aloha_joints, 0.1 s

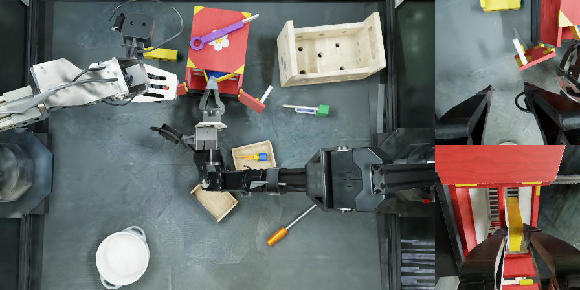R joints 2 46 0 -89 91 47, 190 1 108, 100 2 0, 0 0 100, 14. L joints 22 0 11 9 73 -64, 161 137 193, 17 -2 -99, -12 -99 0, 36. Camera 3 4 952, 7 -2 -100, 0 -100 2
[0.383, 0.003, 0.200, 0.161, 1.273, -1.124, 0.59, 0.030, 0.805, -0.007, -1.553, 1.583, 0.813, 0.24]

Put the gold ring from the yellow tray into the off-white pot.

[0.383, 0.003, 0.200, 0.161, 1.273, -1.124, 0.60, 0.038, 0.810, -0.020, -1.543, 1.593, 0.806, 0.00]
